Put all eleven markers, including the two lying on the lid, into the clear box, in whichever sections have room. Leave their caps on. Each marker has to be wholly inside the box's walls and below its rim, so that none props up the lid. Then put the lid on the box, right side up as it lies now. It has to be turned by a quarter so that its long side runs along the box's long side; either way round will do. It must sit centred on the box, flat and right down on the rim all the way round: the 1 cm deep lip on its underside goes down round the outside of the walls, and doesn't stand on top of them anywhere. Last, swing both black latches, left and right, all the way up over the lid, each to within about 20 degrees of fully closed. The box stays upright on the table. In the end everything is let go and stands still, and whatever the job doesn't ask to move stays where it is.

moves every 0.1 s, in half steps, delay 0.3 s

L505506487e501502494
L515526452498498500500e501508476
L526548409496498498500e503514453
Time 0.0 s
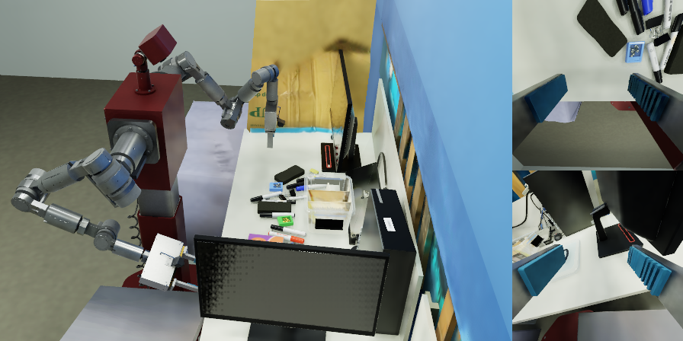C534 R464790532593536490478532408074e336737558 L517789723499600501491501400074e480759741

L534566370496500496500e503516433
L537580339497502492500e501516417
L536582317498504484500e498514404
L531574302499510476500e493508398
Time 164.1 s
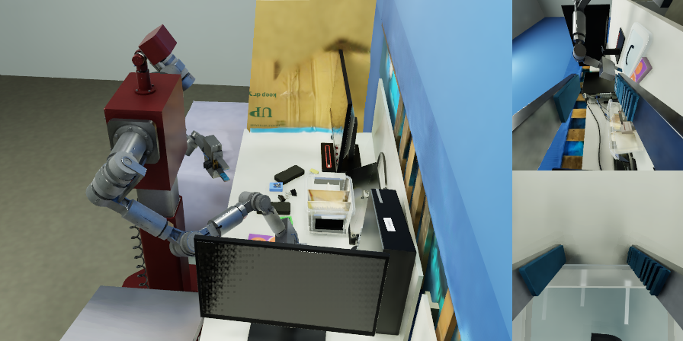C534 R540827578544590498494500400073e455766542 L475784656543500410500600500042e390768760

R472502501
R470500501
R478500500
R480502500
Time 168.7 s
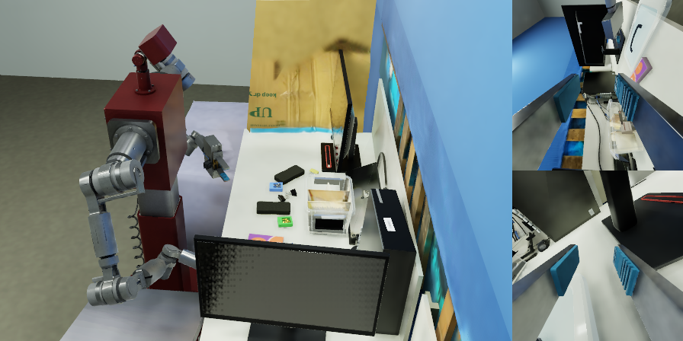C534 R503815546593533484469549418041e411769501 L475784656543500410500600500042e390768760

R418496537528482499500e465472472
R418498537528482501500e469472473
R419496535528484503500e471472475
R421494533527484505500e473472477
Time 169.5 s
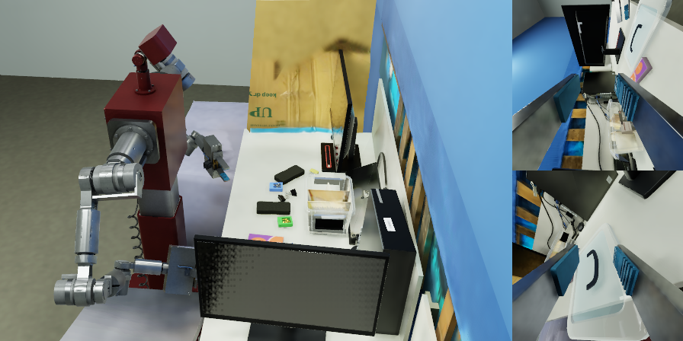C534 R470813562593531521487580442041e398759490 L475784656543500410500600500042e390768760

R459494512513494507500e491486491
R471496509509496505500e493490495
R483498506506498503500e496494496
R494498503e498498498
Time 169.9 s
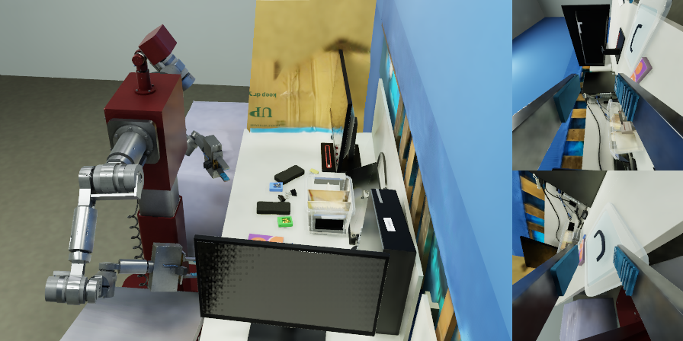C534 R459812566589532532486586452041e395755487 L475784656543500410500600500042e390768760

hold
hold
hold
hold
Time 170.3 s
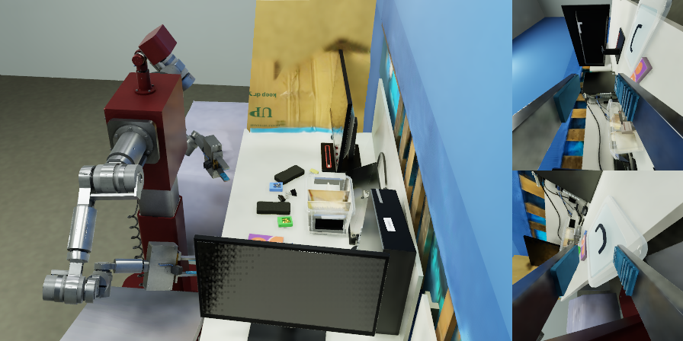C534 R457812567588533533485587454041e394755487 L475784656543500410500600500042e390768760

R498504498e500502502
R495518494508506501500e503510506
R493532491517512504500e505520513
R489538489523514506500e506524517
R489540487527514505500e506526521
R489540489526514503500e509530525
R491534491526514501500e509530527
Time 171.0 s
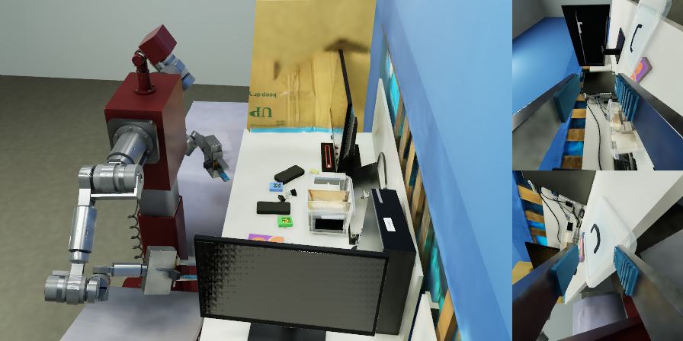C534 R454818565590532530479591465041e395758490 L475784656543500410500600500042e390768760

R491526495526512501500e507526525
R494516497520508500500e506520519
R496508498512504499500e503512512
Re501504506
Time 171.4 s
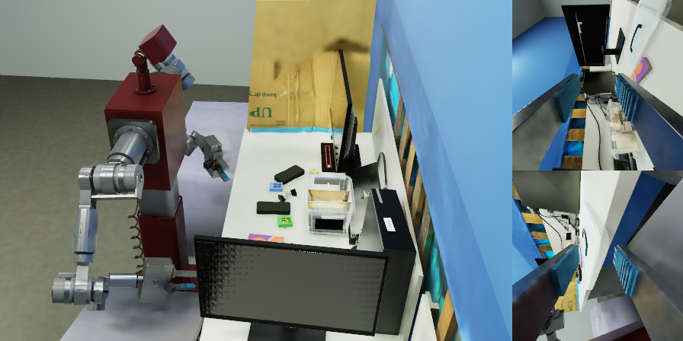C534 R452825562592528527475596487041e396763494 L475784656543500410500600500042e390768760

hold
hold
hold
hold
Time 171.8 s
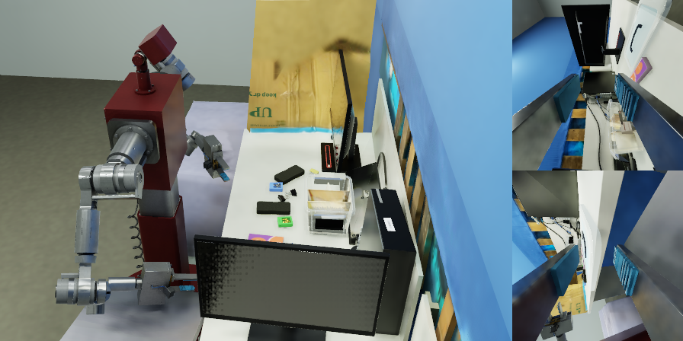C534 R452826562593526527475597493041e397765496 L475784656543500410500600500042e390768760

R512504503
R523508506
R527508507
R517504504
R517504504
R521506506
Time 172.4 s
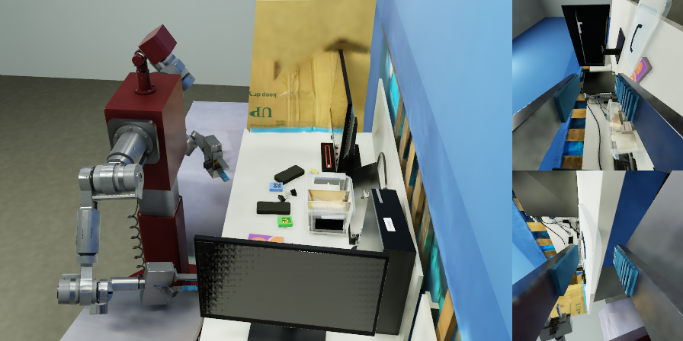C534 R455827563593526527475597493041e398766496 L475784656543500410500600500042e390768760

R525506507
R521506506
R510502503498500500460
R502500502500500500460
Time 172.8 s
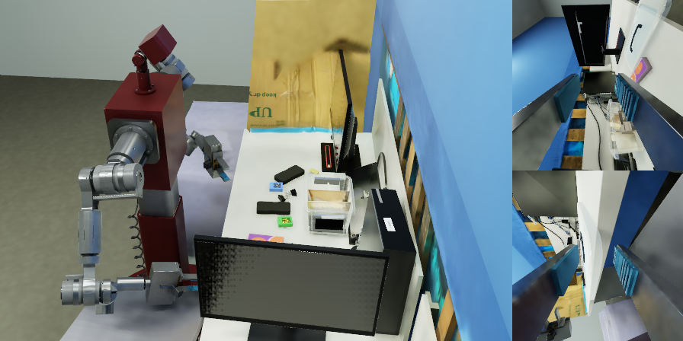C534 R459828564593526527475597493041e400766497 L475784656543500410500600500042e390768760

R500502500500500500483
R500502500500500500484
R500500500500500500484
R498500500498500500484
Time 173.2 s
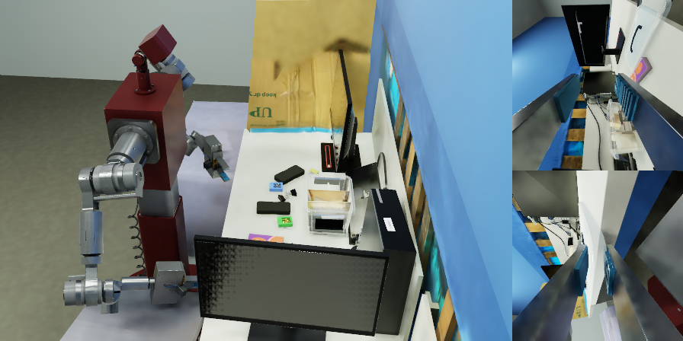C534 R462828565593525527476597493016e401767498 L475784656543500410500600500042e390768760

R500488500503500490490
R500474500508500477490
R500476502506500479490
R498476502506500479486
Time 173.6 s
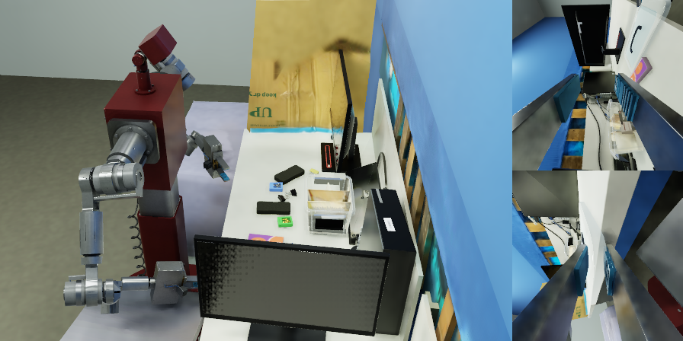C534 R462827564594522527479598494016e401768499 L475784656543500410500600500042e390768760

R500472500507500475487
R498476502506500479488
R498474504505500489490
R500472502502500498490
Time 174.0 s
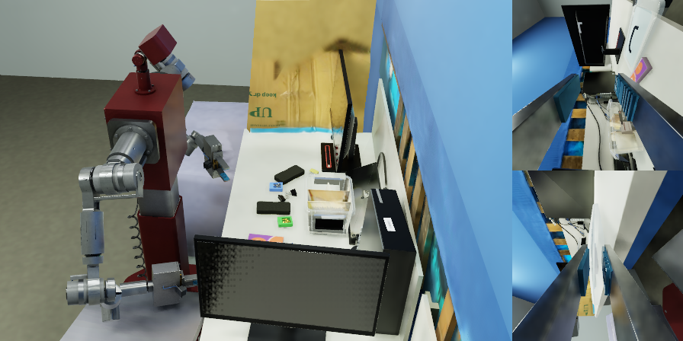C534 R461822564596503528497600498011e401771502 L475784656543500410500600500042e390768760

R500482502502500500490
R500494498
hold
hold
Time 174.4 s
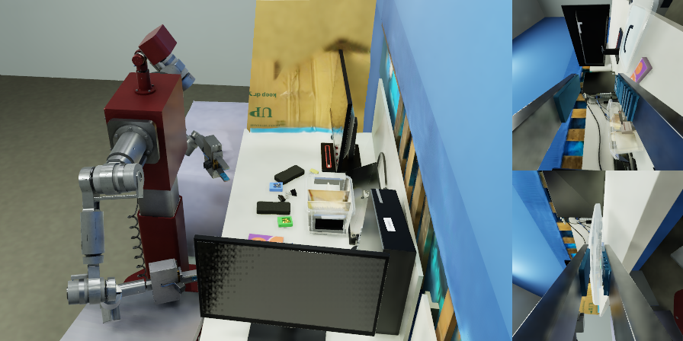C534 R461818565596501528499600499011e401771503 L475784656543500410500600500042e390768760

hold
R506496503502496500490e505496493
R525486505504490500490e516486480
R549472509508482501490e530472463
R566454513510476501490e541458447
R570438517508470499490e542444441
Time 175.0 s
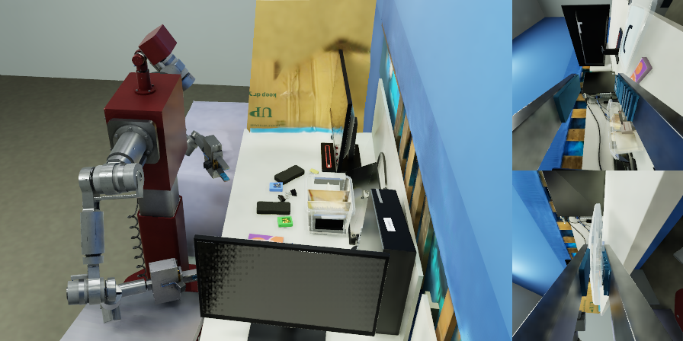C534 R464816566594500533499600502011e404768499 L475784656543500410500600500042e390768760

R566424519506466497490e538432440
R558414518500466496490e530426440
R546412517495468494490e520424447
R534420514491472495490e509428455
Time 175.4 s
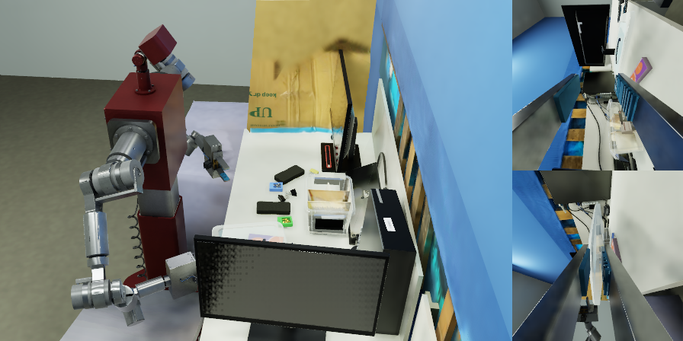C534 R477805570586498551497600508011e410758490 L475784656543500410500600500042e390768760

R521432510489478495490e500438466
R513448505492486497490e495452474
R506470501494492499490e495472487
R504488500e497488494
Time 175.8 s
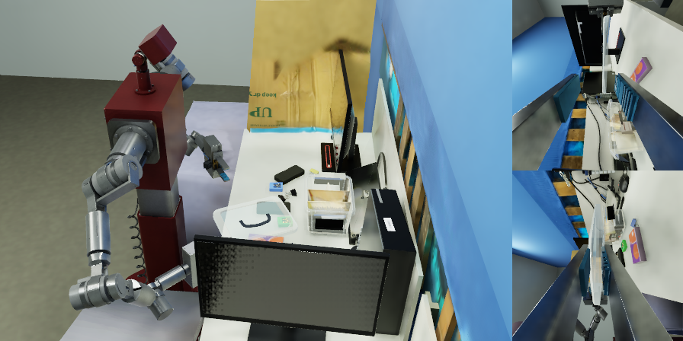C534 R484788573574499568499600503011e413745480 L475784656543500410500600500042e390768760

hold
hold
hold
hold
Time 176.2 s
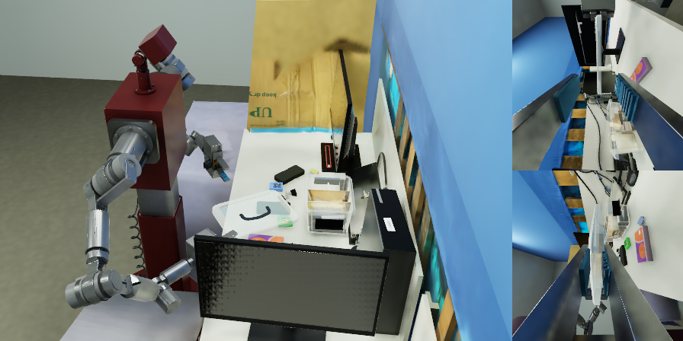C534 R485785573571501570499600500011e412740478 L475784656543500410500600500042e391769759

L511506489e510510495
L534514458498496502500e533534474
L558516419498494502500e559558451
L564508386e583568435
L554496371e595562429
L537486381500504496500e588544436
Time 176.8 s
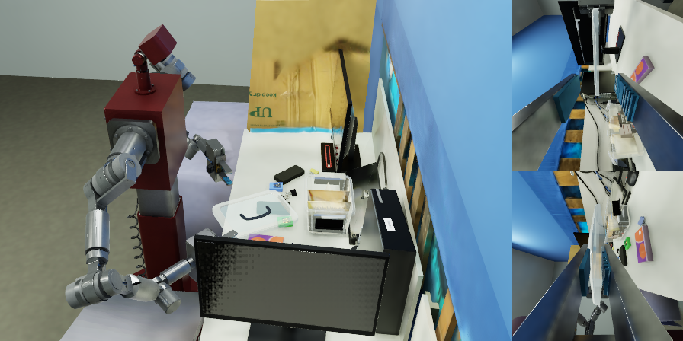C534 R485784573571501570499600500011e412740478 L481787648545500410499600499042e398774754

L519486419e562526457
L509490469e524508483
L501498494
hold
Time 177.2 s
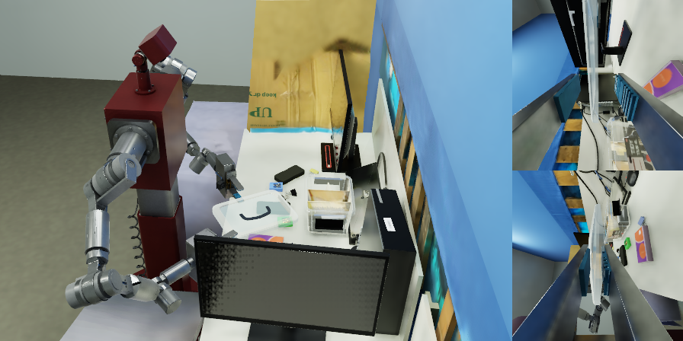C534 R485784573571501570499600500011e412740478 L490785625544499410501600500042e412783744

hold
hold
L502500496502500500492
L503500492502500500492
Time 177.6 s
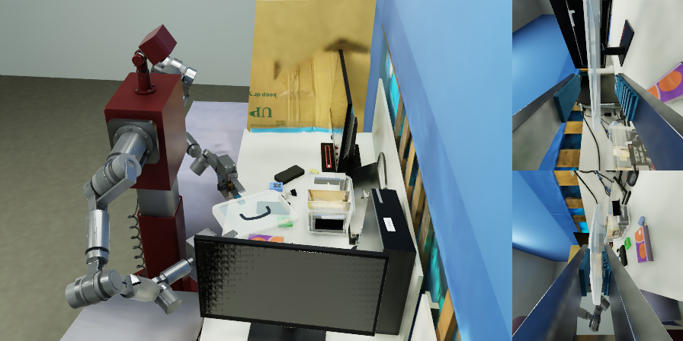C534 R485784573571501570499600500011e412740478 L490786624543499410500600499042e415784742

L503498490
L503500492
L503500494
L503500494
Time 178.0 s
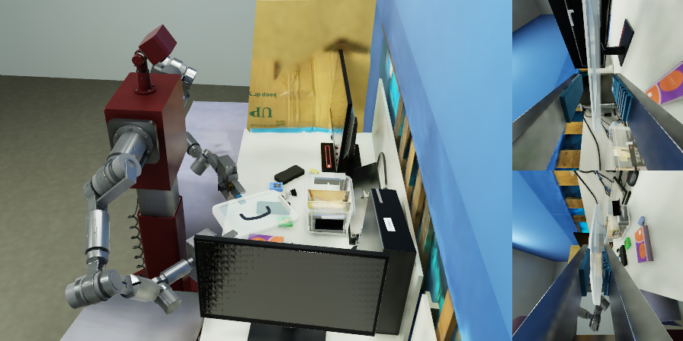C534 R485784573571501570499600500011e412740478 L490786623543500410500600500035e416784741

L503500494
L504500496
L504498496
L502498496
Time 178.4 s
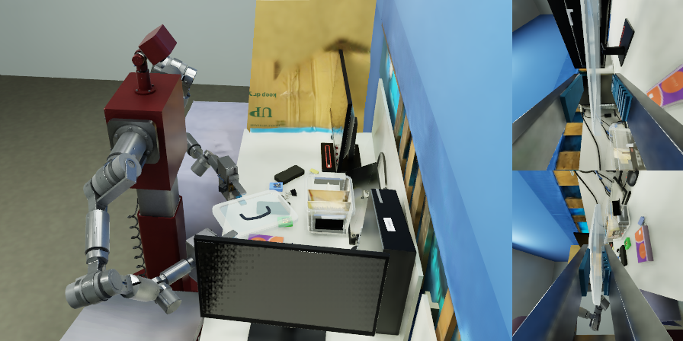C534 R485784573571501570499600500011e412740478 L491786622543500410500600500035e416785740

L502500496
L502500496
L502500496
L504500496
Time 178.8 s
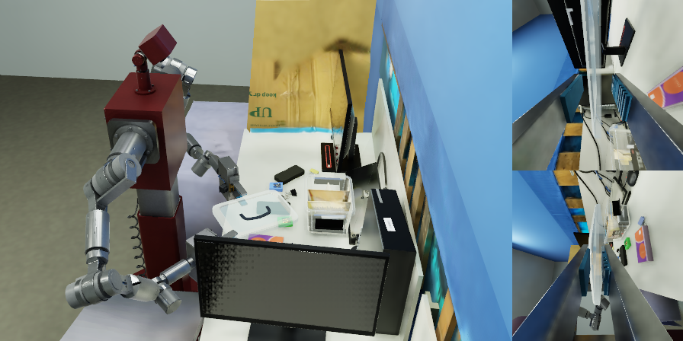C534 R485784573571501570499600500011e412740478 L492786621543500410500600500035e417785740

L504500496
L502500496
L502500496
L502500496
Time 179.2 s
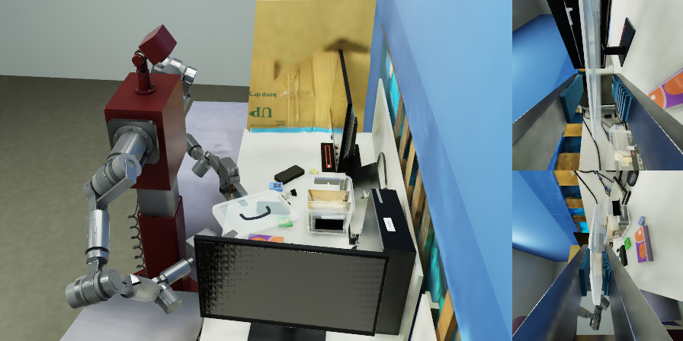C534 R485784573571501570499600500011e412740478 L492786620543500410501600500035e418785739

L502500496
L502500498500500500465
L500500500500500500465
L500500500500500500488
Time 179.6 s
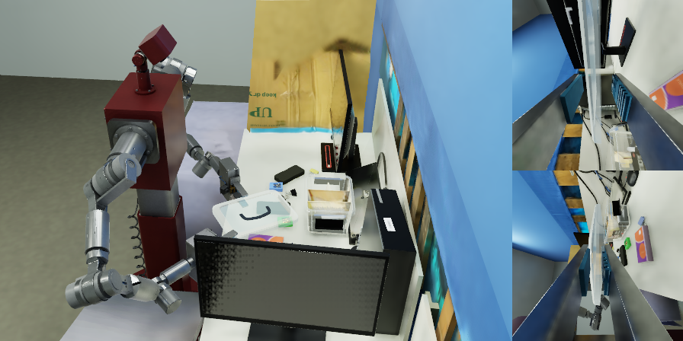C534 R485784573571501570499600500011e412740478 L492786619543500410500600500035e418785738

R500500500500500500491 L500500500500500498490
R500500500500500500491 L500500500500500498490
R500500500500500500491 L500500500502500498490
hold
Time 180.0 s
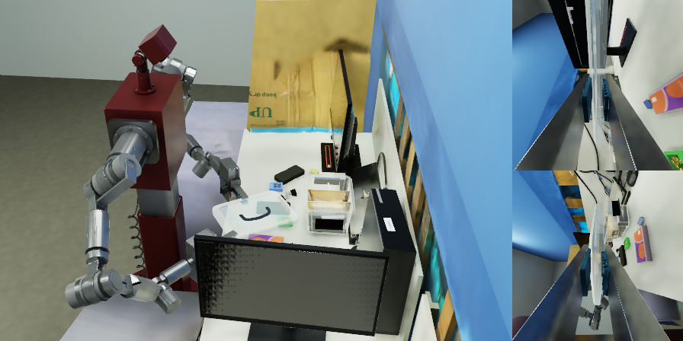C534 R485785573571501570499600499010e412740478 L492785619543500410499600499011e418785738

hold
hold
hold
R500500500500500500531
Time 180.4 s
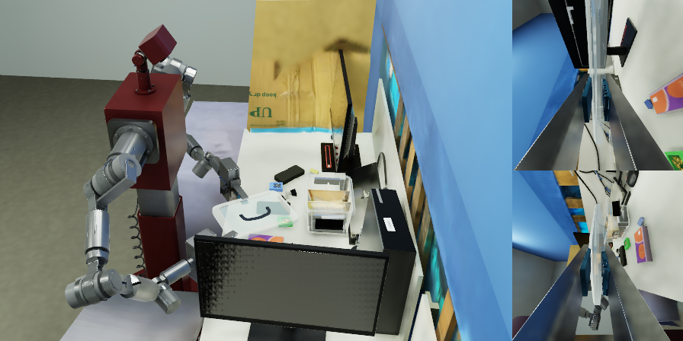C534 R485785573571501570500600499010e412740478 L492785619543500410499600499011e418785738

R500500500500500500531
R500500500500500498515 L500500500498500504489
L500500500498500502489
L500500500498500500489
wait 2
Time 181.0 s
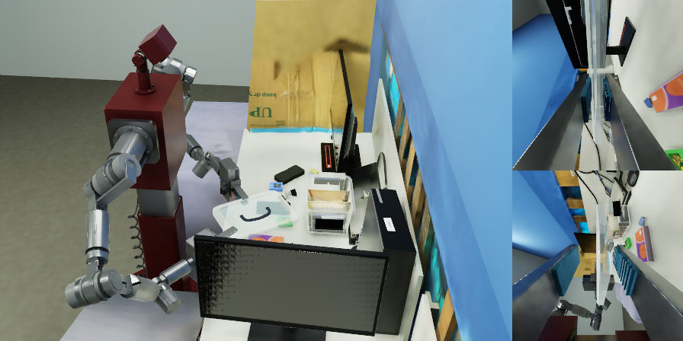C534 R485784573571500570499600500040e412740478 L492786619543500410501600500012e418785738

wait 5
L516494500502496500490e508502497
L555480508502484502490e517504486
L599460521502468502490e525506473
L623438537500458500490e533506466
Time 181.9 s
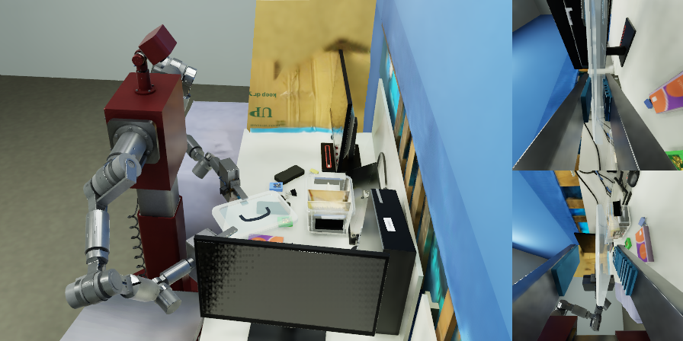C534 R485784573571500570500600500040e412740478 L493786619544500410500600501012e419786736

L624424551496456498490e535504466
L605426555492460501490e531504468
L563450541494474501490e520502480
L522480516498490498490e507500491
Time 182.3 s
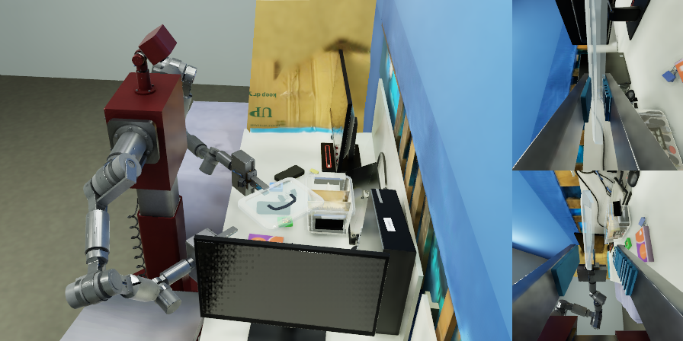C534 R485784573571500570500600500040e412740478 L517774626568501426499600500012e424787732

L504496502
hold
hold
hold
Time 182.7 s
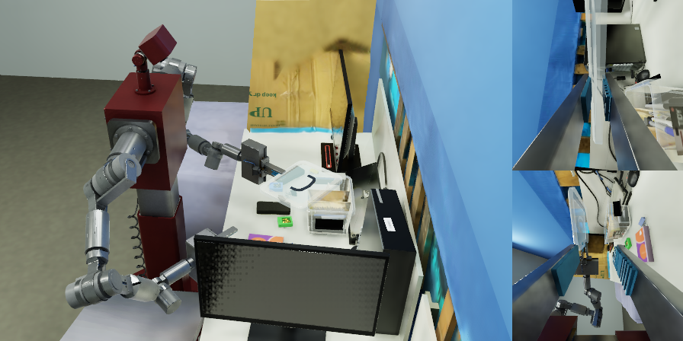C534 R485784573571500570500600500040e412740478 L525768631576499435500600497012e427787728

L506506501500496502490e502500496
L523522506503490508490e509500489
L543540511507482511490e520500480
L558550520508474515490e529498471
L565552527510466515490e534498464
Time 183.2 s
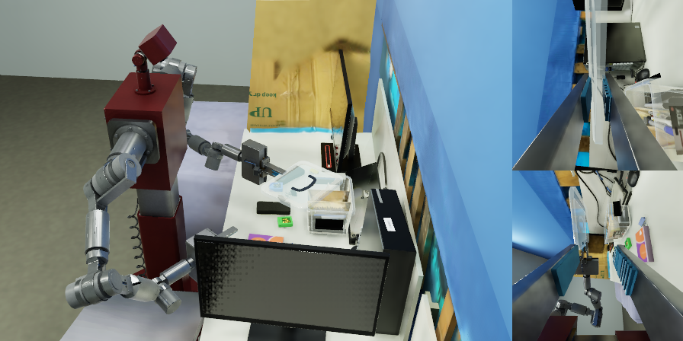C534 R485784573571500570500600500040e412740478 L527770632578501437497600498012e429787727

L566548537509460513490e540494459
L561538544509460511490e540492457
L554526548507460509490e540490457
L544514550505460506490e538488462
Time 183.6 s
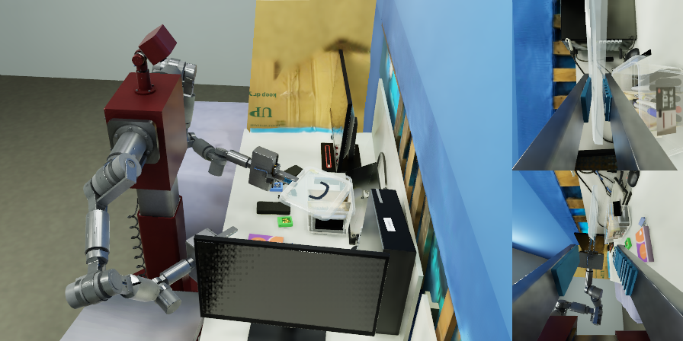C534 R485784573571500570500600500040e412740478 L542782639591515462485599503012e436786719

L533502545504466502490e533488466
L522496536504474500490e523490475
L512494521502484498490e514494484
L505496508e506498495
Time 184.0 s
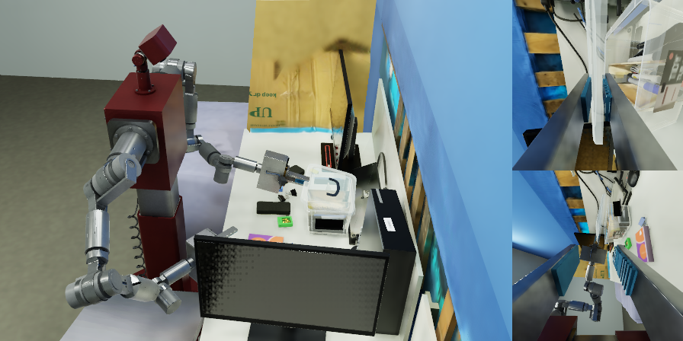C534 R485784573571500570500600500040e412740478 L550785649597520486480598502012e442784713

hold
hold
hold
hold
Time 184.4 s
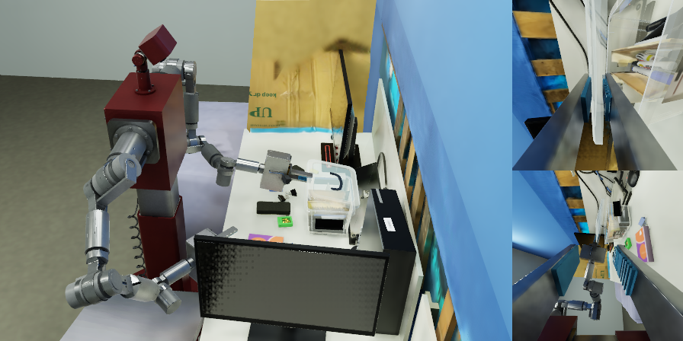C534 R485784573571500570500600500040e412740478 L552785651598519493481598501012e444783710

L500510500
L500518500
L500520500
L500516500
L500514500
L498514500
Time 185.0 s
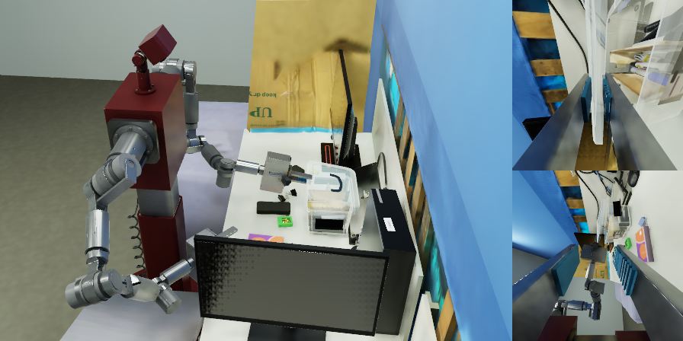C534 R485784573571500570500600500040e412740478 L552788651598519493481598501012e444784711

L498514500
L500512500
L500510500
L500510500500502500490
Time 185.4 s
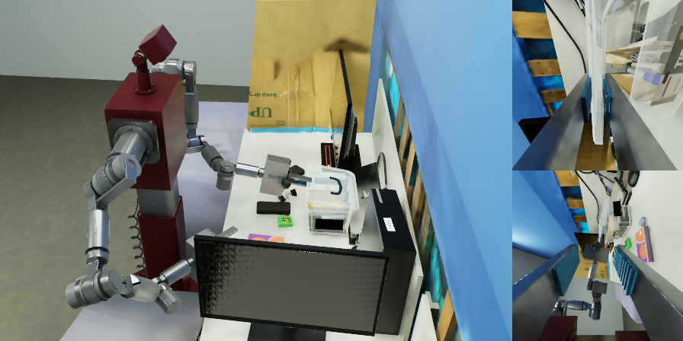C534 R485784573571500570500600500040e412740478 L551790651598519493481598501012e444784711

L500508500
L500504502
L498502498
L498502496
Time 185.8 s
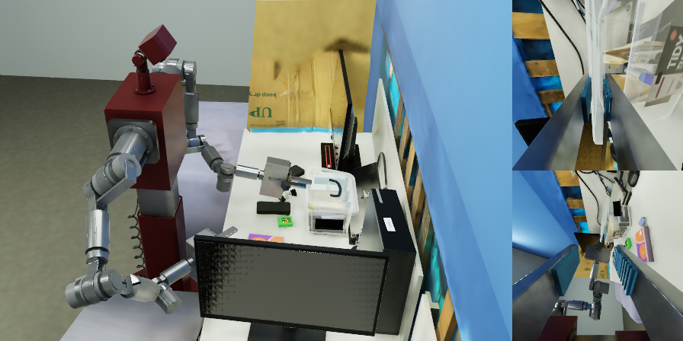C534 R485784573571500570500600500040e412740478 L551792651598519492481598501012e444784712

L498500496
L496500496
L496500496
L498500496
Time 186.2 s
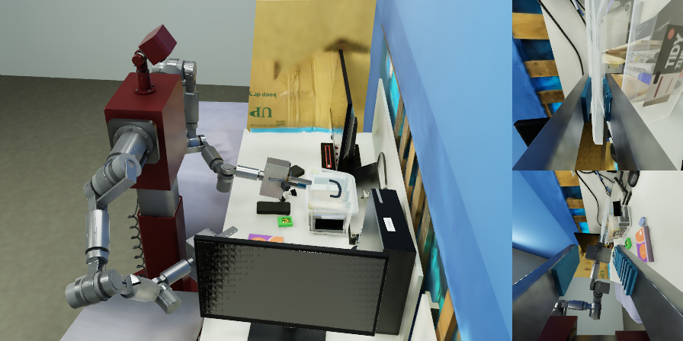C534 R485784573571500570500600500040e412740478 L551792651598519492481598501012e444784712

hold
L498502500
L496502500
L494500501
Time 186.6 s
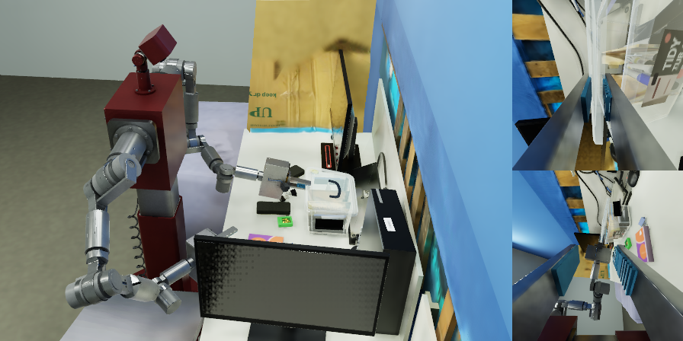C534 R485784573571500570500600500040e412740478 L551792650598519492482598501012e444784711

L494500503
L496502502
L496502502500500498490
L494500503
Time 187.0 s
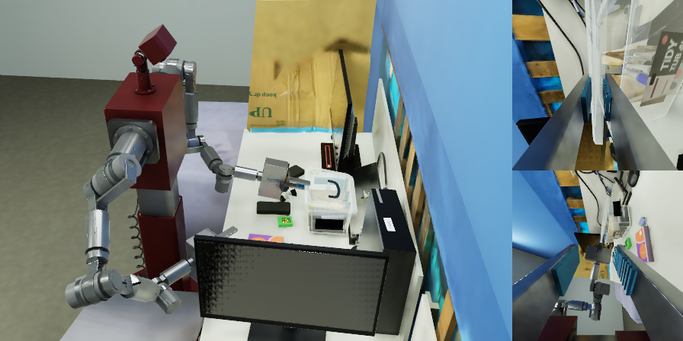C534 R485784573571500570500600500040e412740478 L550792650598518492482598501012e443784712

L496500500e488502497
hold
hold
hold
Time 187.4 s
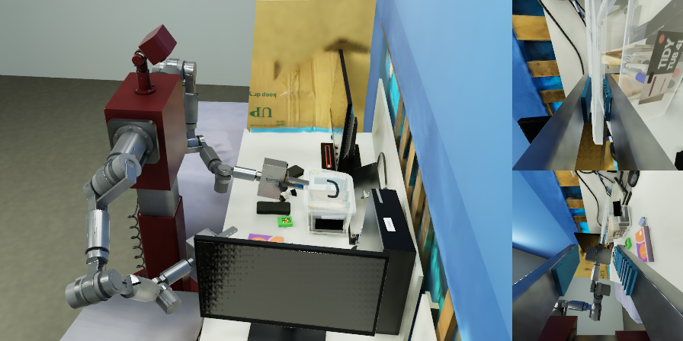C534 R485784573571500570500600500040e412740478 L549793651598518492483598501012e442784712

hold
L500506502
L500510504
L496508502500500500514
L494502501500500500509
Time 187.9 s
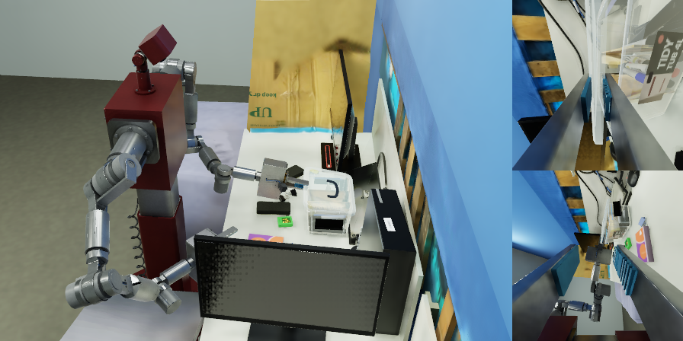C534 R485784573571500570500600500040e412740478 L549793650598517492483598501012e441784712

L488500501
L484500502
L482502500
L484500500
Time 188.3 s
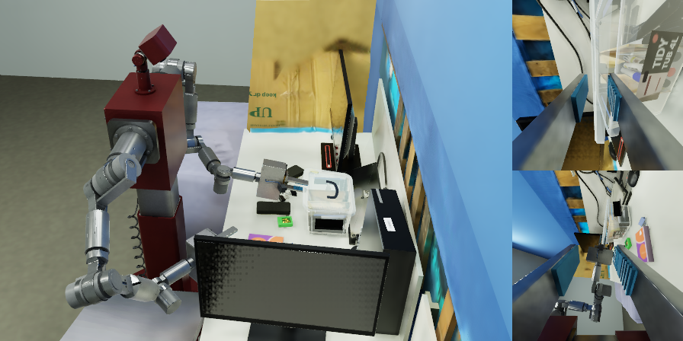C534 R485784573571500570500600500040e412740478 L548794651598518492482598501021e440785712

L486500502
L492500501
L492500501500500500519
L490500501500500500519e481502496
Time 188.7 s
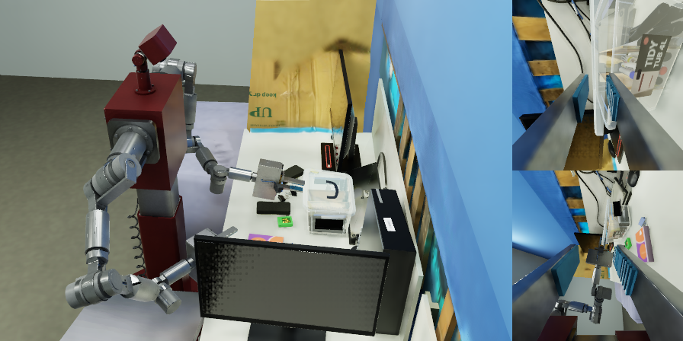C534 R485784573571500570500600500040e412740478 L544794651598518492482598501021e438785713

L490500501500500500506e479502494
L492500501
L492500501
L492500501
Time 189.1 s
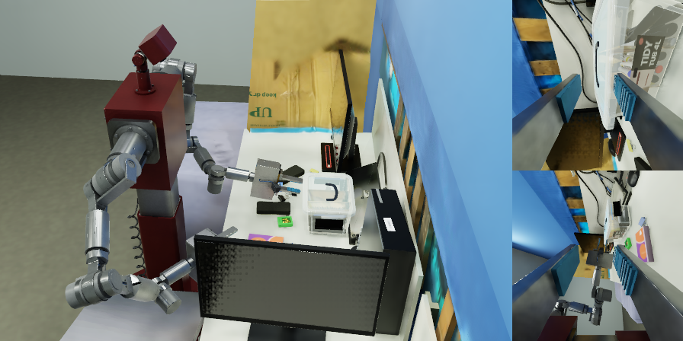C534 R485784573571500570500600500040e412740478 L542794651598518492482598501039e436786713

L494500501
L494500501
L494500501
L494500501
